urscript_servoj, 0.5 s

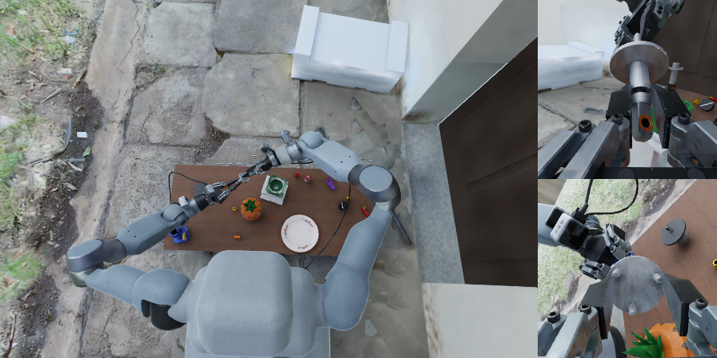R joints 24 65 -93 65 103 -24 -60, 464 74 386, -31 86 -40, 67 -11 -74, 39. L joints 34 -25 48 -92 -65 -41 26, 435 106 363, 52 -85 3, -85 -51 11, 16. Camera 70 -38 1529, 31 1 -95, 3 -100 0
servoj([0.4139, 1.1259, -1.6175, 1.1366, 1.7935, -0.4171, -1.0549]) # right
rq_move(157) # right
servoj([0.5950, -0.4403, 0.8345, -1.6144, -1.1266, -0.7211, 0.4471]) # left
rq_move(216) # left

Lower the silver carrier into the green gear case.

servoj([0.4120, 1.1269, -1.6157, 1.1386, 1.7933, -0.4177, -1.0552]) # right
rq_move(185) # right
servoj([0.5947, -0.4440, 0.8345, -1.6169, -1.1252, -0.7211, 0.4446]) # left
rq_move(176) # left
